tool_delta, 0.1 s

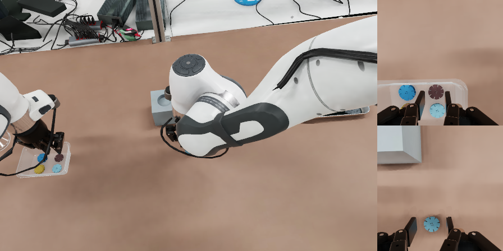R -29 761 405, -3 100 1, 99 3 12, 50. L -457 750 381, 0 100 2, 100 0 2, 33. Camera 799, -4 85 52, 100 4 0

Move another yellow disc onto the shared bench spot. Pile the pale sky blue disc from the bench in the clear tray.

R512573466500498499501 L497550456499497499501
